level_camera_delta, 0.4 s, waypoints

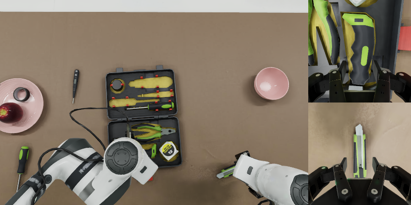R 313 815 -98, 0 100 0, -33 0 94, 58. L -60 846 -40, -1 100 -2, 4 -2 -100, 52. Camera 869, 2 99 16, 100 -2 0

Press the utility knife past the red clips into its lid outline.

R499538500500500500499 L498454501499497499499
